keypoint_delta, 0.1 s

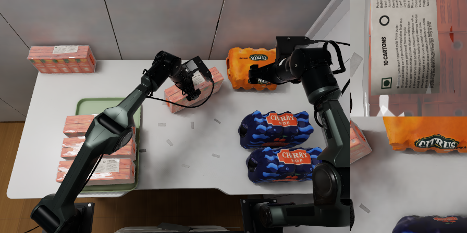R 306 601 405, 0 90 43, 100 -1 1, 100. L 74 762 463, 36 91 21, 49 0 -87, 100. Camera 862, 2 92 40, 100 -2 0

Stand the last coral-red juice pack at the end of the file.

R500500500505500501496500500 L499502500498502498499501499
